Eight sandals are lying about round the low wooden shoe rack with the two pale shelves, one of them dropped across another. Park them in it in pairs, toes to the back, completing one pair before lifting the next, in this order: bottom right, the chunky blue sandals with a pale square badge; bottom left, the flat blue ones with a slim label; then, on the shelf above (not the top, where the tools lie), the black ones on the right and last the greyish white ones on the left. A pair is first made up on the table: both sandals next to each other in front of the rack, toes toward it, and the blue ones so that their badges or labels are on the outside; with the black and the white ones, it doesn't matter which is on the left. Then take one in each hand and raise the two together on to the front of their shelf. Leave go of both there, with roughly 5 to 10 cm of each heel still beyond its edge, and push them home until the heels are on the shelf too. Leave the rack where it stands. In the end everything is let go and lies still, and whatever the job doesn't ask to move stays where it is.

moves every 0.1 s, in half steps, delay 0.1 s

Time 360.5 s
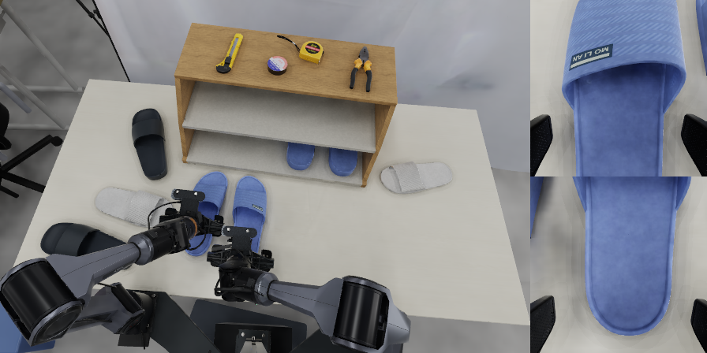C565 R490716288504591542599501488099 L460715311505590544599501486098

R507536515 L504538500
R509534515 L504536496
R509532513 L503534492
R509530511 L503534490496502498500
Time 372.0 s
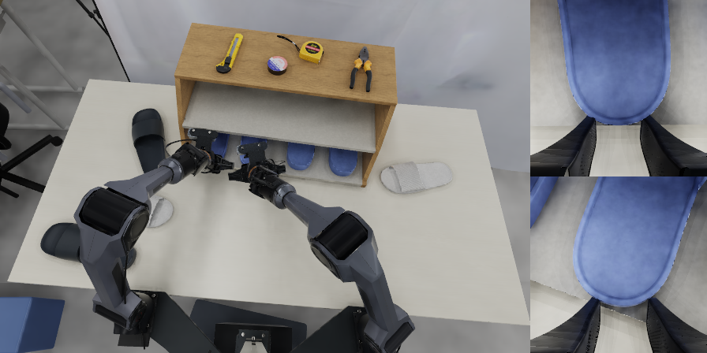C565 R498719353490581557599501516033 L465718356506591541599500485032

R511506513 L497504510
R511506511 L497504510
R511506511 L497504510
R511504509 L497502508
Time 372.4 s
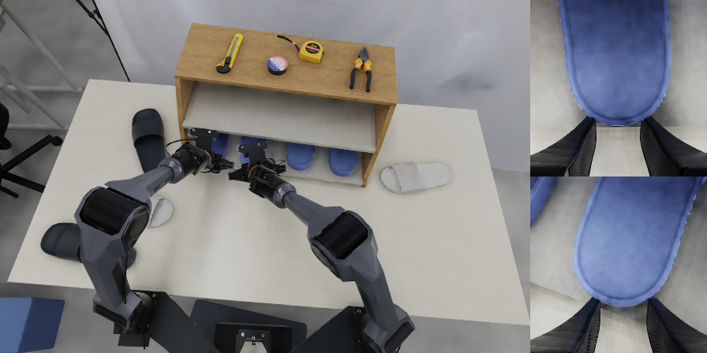C565 R498719353490581557599501516033 L465718357506591541599500485032

R508504505 L497502506
R506504503 L496502502
R504502502
R502502500
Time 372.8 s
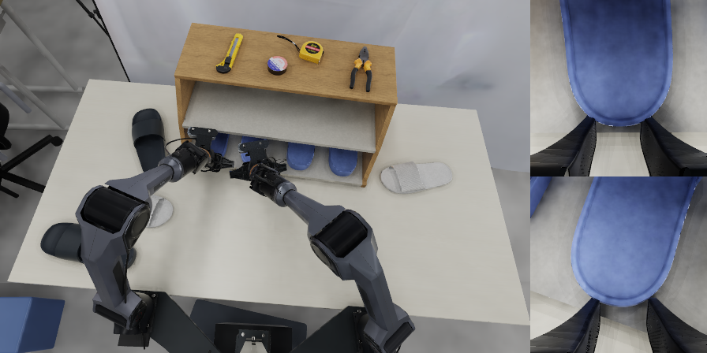C565 R498719354491582557599501515033 L464718358506591542599500485032

hold
hold
R498498476 L496496476
R494492452 L494492452
R502478434 L479482440500494500500
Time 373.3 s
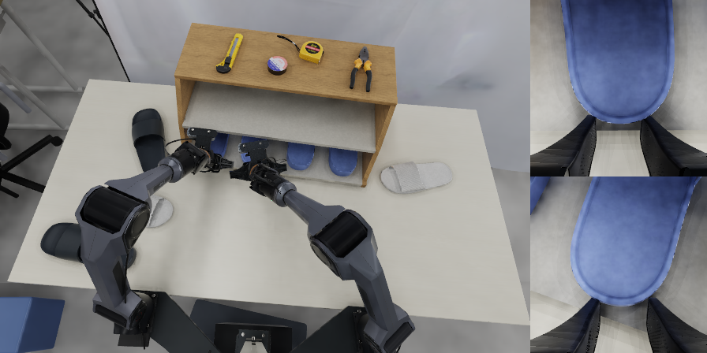C565 R499719353491582557599501514033 L464719356506591541599500486032

R506464425498496500500 L465472439502486498500
R519444440500494500540 L450462458506482498540
R531430457500494502540 L440460473506478498540
R541424466500496502540 L428462484506476499540
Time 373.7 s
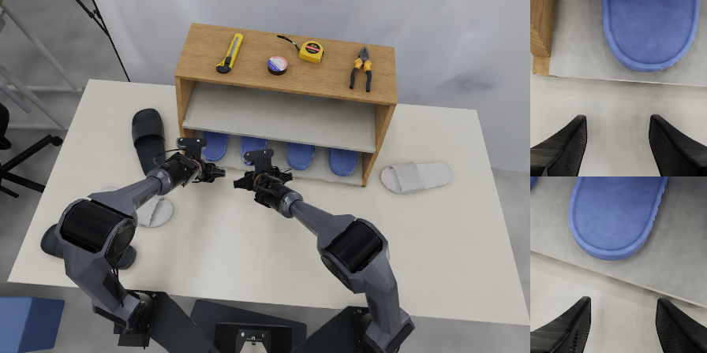C565 R503715344493583556599500514056 L457716348503591541600500494056

R530446475500496502533 L451472490504482500533
R532448477500498500520 L447476486504482502520
R536444475500496500508 L438474483504480502507
R546434474 L426470482504476502500
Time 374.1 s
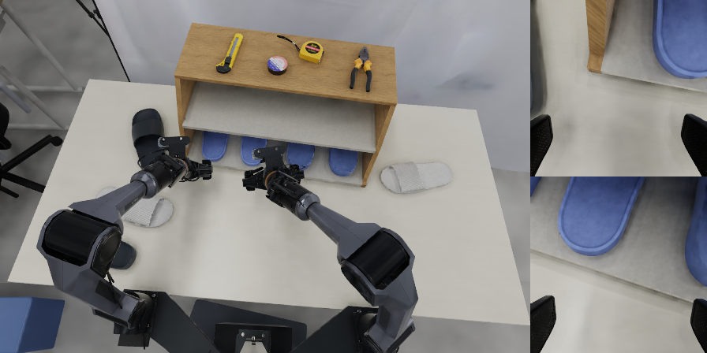C565 R510705342492583556599500514098 L448711347499590544600499505098

R534446479 L443476485502482502500
R532448479502498502500 L445476485502482502500
R532450479 L445478485504484504500
R534450479 L445476485504482504500
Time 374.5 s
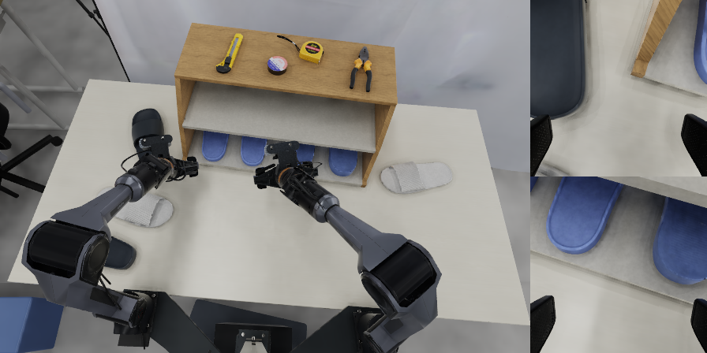C565 R517697340493583556599500514098 L438707346493589545599499517098

R528454480 L449480484502484504500
R515470483 L467486487502490502500
R511474485 L473488486500492502500
R509476485502496502500 L477488488500494502500
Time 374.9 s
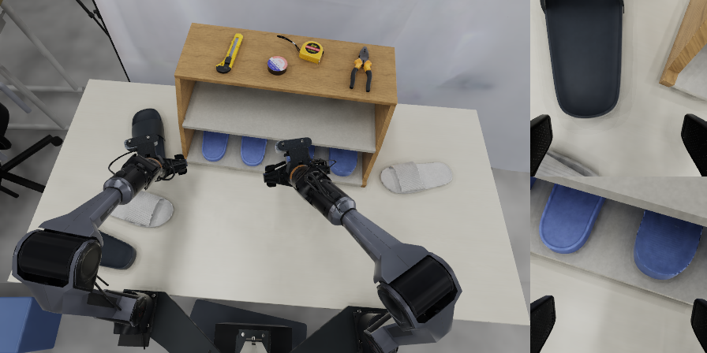C565 R522691338493583556599500513098 L431705345489588546597499524098

R509476485 L477488488502494502500
R507478487 L479488488502494502500
R505480488 L481490488502494502500
R505480488 L483490489502494502500
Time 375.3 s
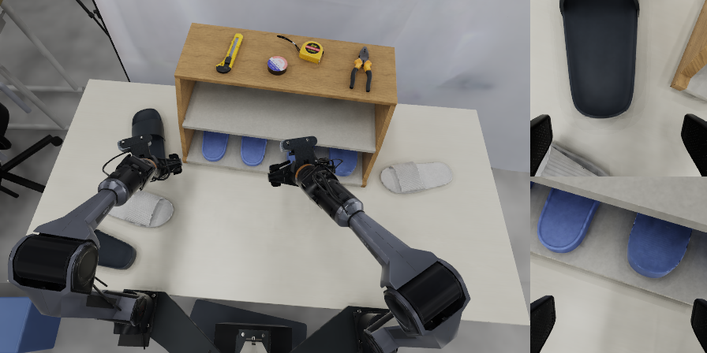C565 R525688337492583556599500514098 L427704345487587547596499528098

R505480488504498502500 L483490491
R505480488 L485490491500496502500
R499486490 L489492491
R497490492 L495492490
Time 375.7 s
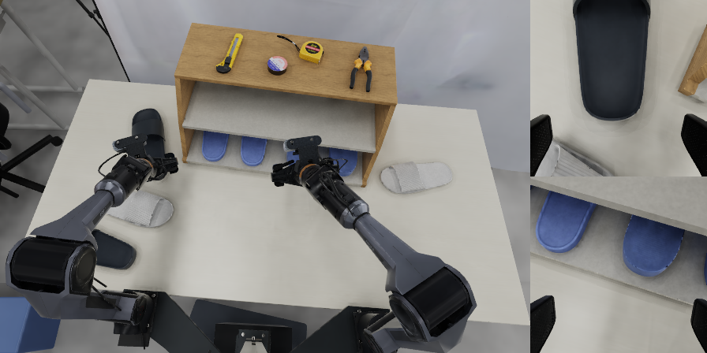C565 R527686337492582556599500513098 L425703345486587547595499531098

R495492492 L497492492
R493492493 L499494492
R493492493 L499494492
R493492493 L499494492
R493494493 L499496494
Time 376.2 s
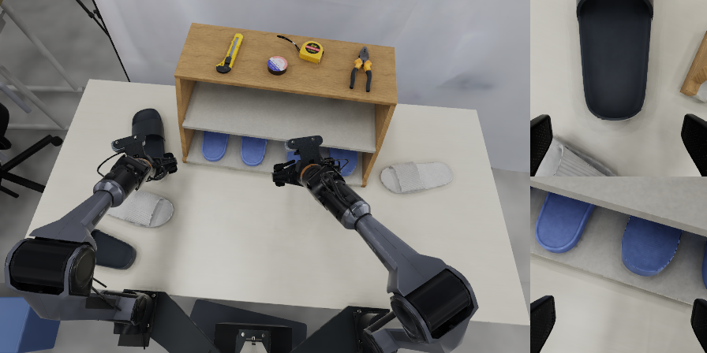C565 R527685336492582557599500513098 L424703344485587547595499531098

R492496497 L499498494
R492498499
R494498501
R496498500
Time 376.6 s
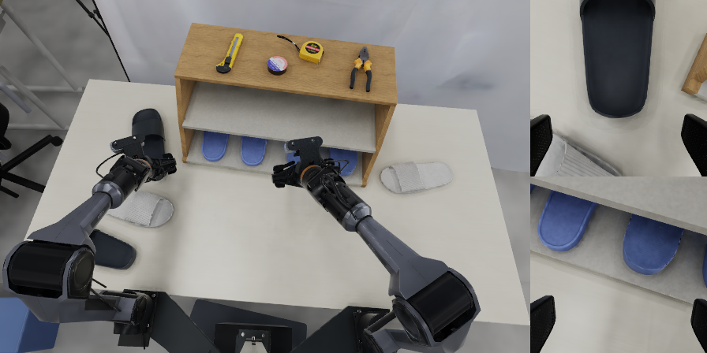C565 R527685335492582557599500514098 L424702344485587547595500532098

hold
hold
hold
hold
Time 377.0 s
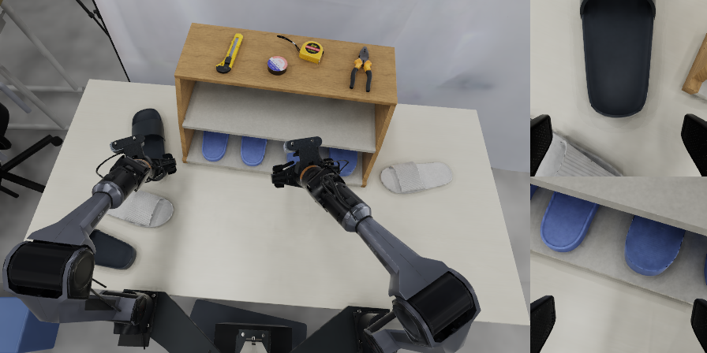C565 R526685335491582557599500514098 L424702344485587547595500532098

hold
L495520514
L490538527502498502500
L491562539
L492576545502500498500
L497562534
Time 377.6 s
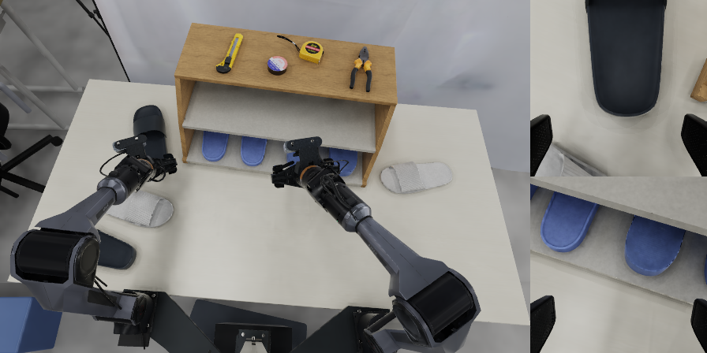C565 R526685335491582557599500514098 L422708347483587547595502531098

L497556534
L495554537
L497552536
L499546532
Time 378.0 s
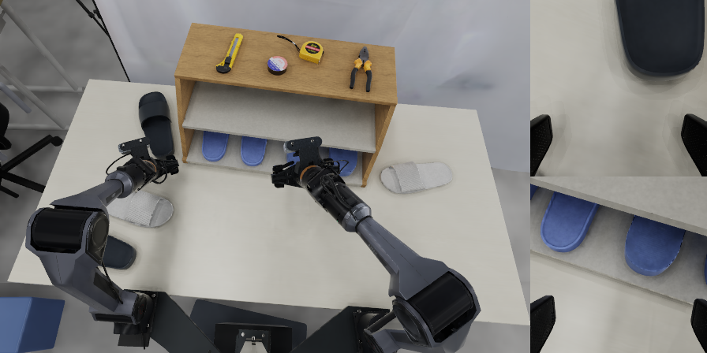C565 R526685335491582557599500514098 L421719351484587546595502531098

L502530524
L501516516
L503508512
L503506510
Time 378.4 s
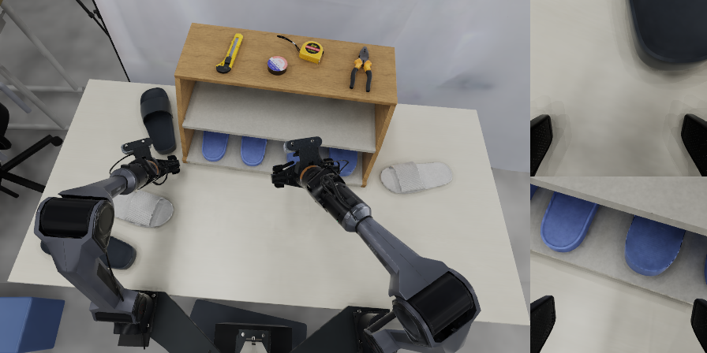C565 R526685335491582557599500514099 L421722353484587547595501531098

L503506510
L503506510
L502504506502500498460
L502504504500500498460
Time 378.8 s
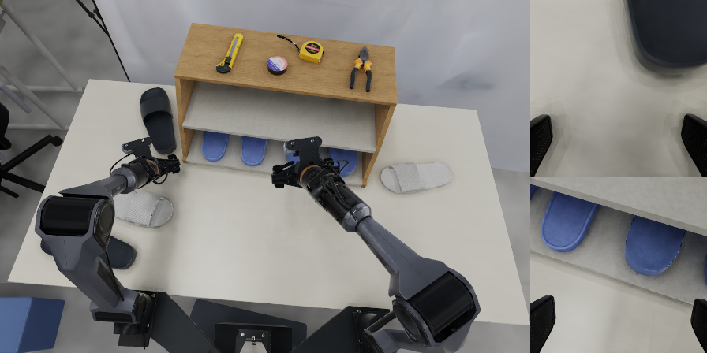C565 R526685335491582557599500514099 L421722354484587547595500531091

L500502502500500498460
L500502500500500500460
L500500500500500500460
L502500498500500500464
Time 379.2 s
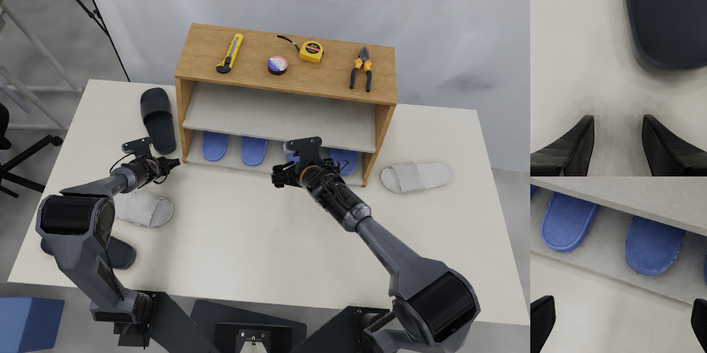C565 R526685335491582557599500514099 L421722354485587548595500531027

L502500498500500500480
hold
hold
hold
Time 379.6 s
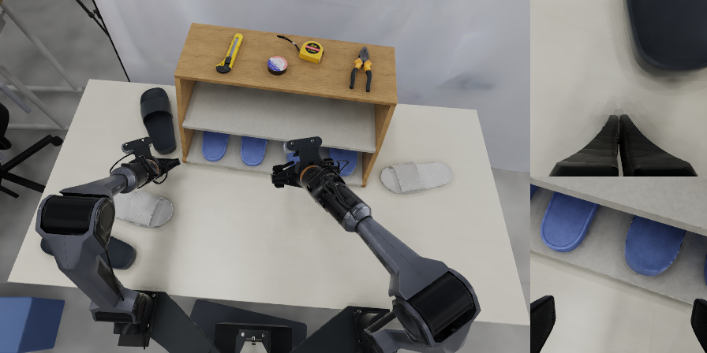C565 R526685335491582557599500514099 L421722354485587548595499531000

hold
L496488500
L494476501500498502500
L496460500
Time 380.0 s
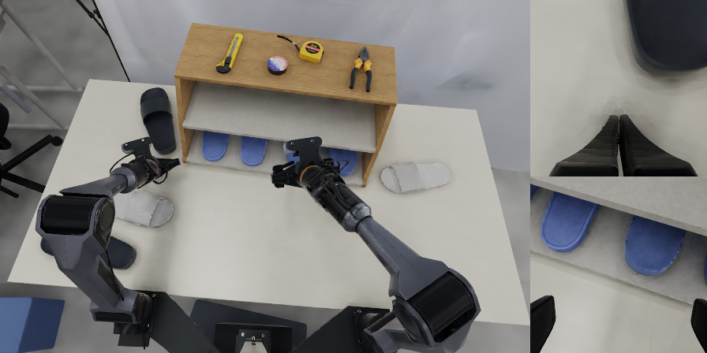C565 R526685335491582557599500514099 L421722354485587547595499531000

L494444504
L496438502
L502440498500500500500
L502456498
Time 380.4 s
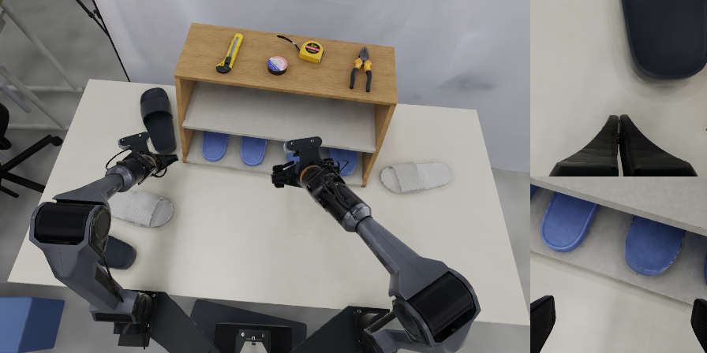C565 R526685335491582557599500514099 L420715355484587547595500532000

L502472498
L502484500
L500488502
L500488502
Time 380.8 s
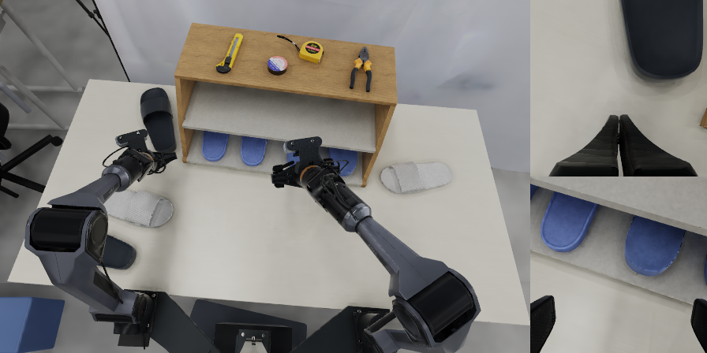C565 R526685335491582557599500514099 L421713354485587547595500531000

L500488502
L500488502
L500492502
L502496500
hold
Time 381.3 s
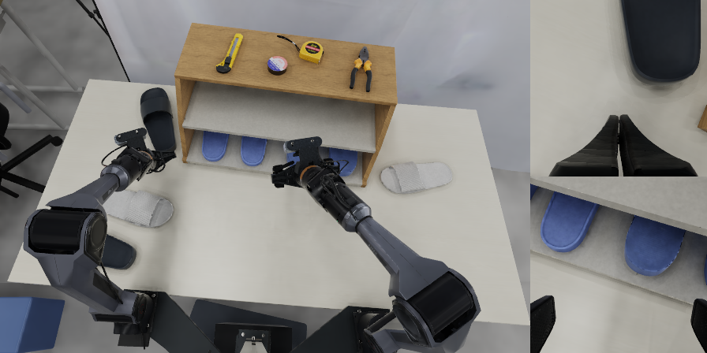C565 R526685335491582557599500514099 L420711354484587547595500532000

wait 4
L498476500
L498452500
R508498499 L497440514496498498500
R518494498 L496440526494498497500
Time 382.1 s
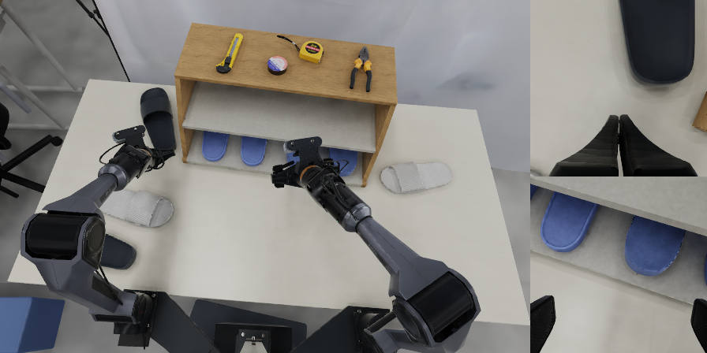C565 R526685335491582557599500514099 L420707355484587547595500532000

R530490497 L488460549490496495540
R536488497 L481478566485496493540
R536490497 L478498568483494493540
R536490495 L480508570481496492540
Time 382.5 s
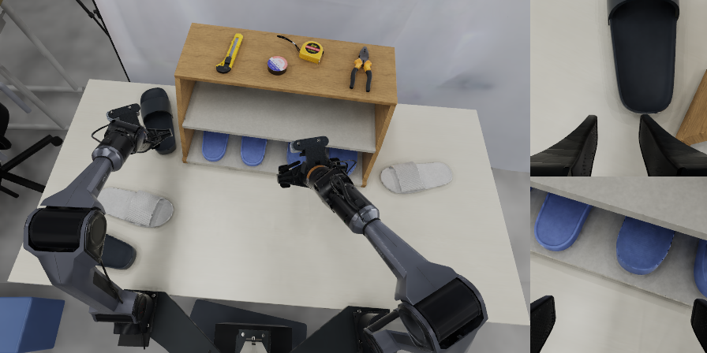C565 R530683335491581558599500515099 L420698364486589544594499533037

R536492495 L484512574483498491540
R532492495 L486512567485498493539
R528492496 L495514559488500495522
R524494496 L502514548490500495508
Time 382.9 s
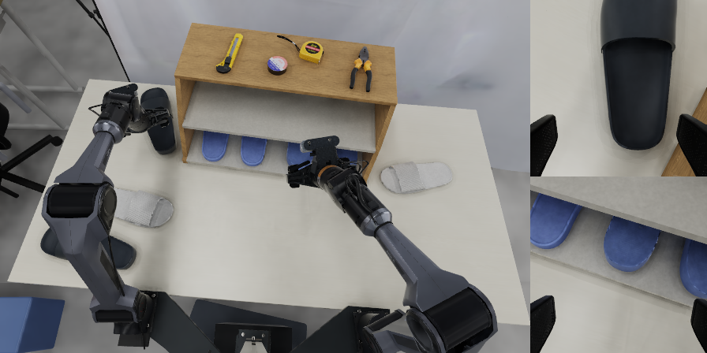C565 R536681334491581558599500515099 L418697378489592537594497535098

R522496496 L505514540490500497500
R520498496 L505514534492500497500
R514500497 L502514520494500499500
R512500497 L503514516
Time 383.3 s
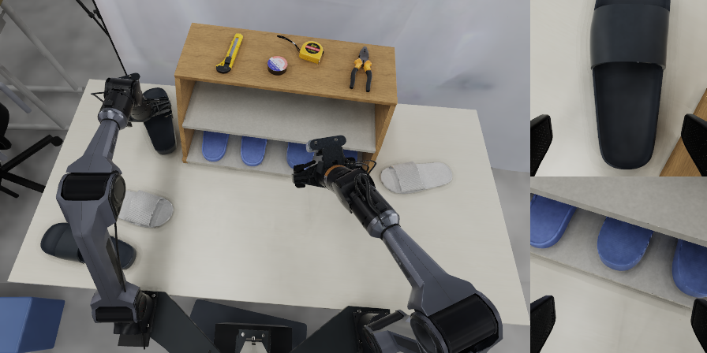C565 R538680334491581558599500515099 L418697383490593534593497535098

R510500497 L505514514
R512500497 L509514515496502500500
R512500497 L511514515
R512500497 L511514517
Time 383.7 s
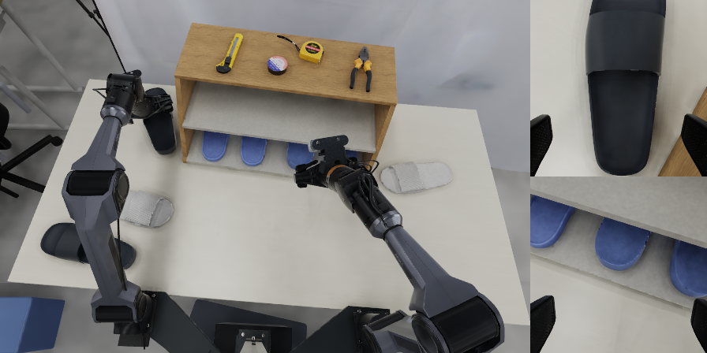C565 R539680334491581558599500515099 L419697386490594534594497535098

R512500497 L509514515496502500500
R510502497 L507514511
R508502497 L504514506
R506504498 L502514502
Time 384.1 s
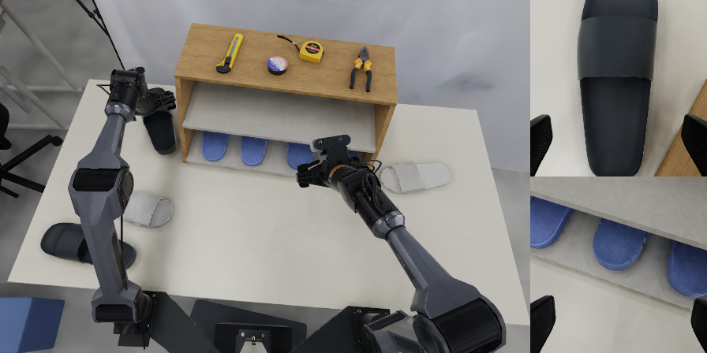C565 R540679334491581558599500515099 L421697388490594533594497535098

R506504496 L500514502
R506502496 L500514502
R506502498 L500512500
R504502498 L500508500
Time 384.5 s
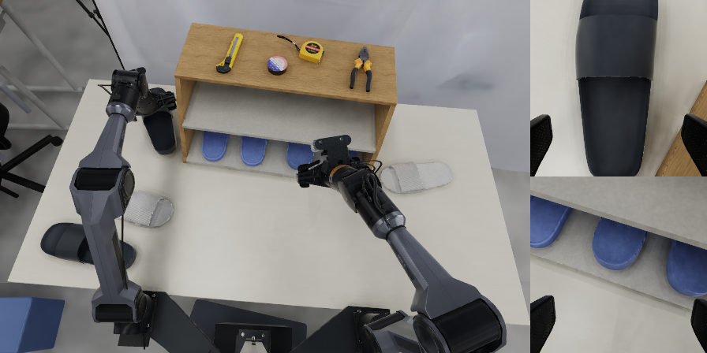C565 R541679334491581558599500515099 L421698388490594532594498534098

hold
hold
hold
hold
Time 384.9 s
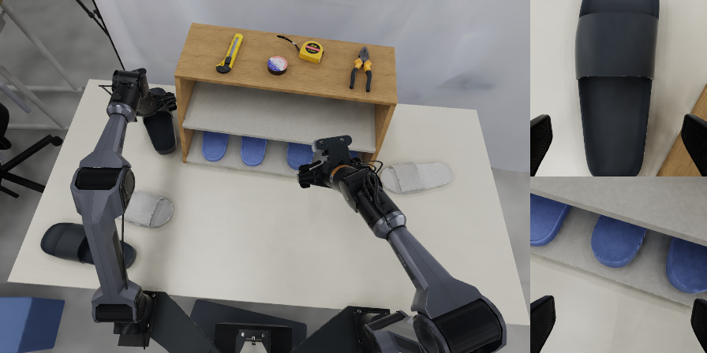C565 R541680333491582557599501515099 L421699388490594532594498534098

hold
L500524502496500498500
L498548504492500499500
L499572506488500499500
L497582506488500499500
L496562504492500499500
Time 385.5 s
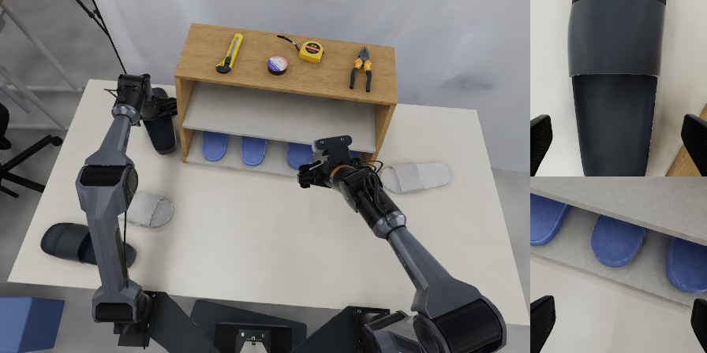C565 R541680333491582557599501515099 L421707388491596527594499534098

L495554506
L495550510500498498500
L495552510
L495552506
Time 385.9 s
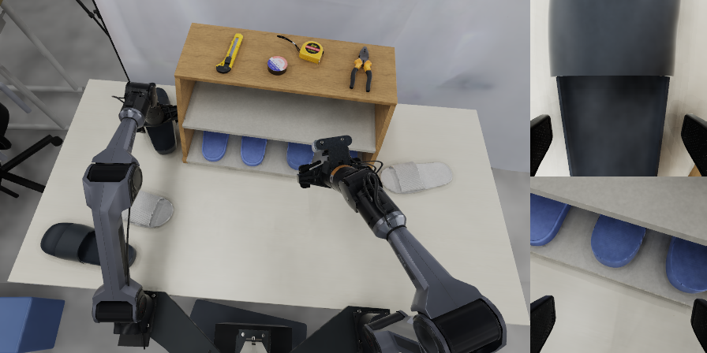C565 R541680333491582557599501515099 L422718389492597523594500533098

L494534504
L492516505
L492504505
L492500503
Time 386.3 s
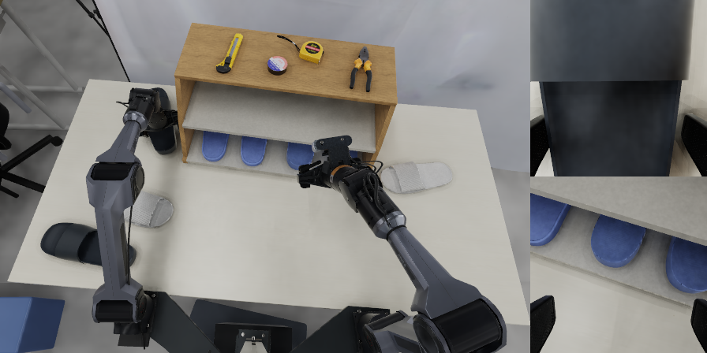C565 R541680333491582557599501515099 L422723389492597522594500533098

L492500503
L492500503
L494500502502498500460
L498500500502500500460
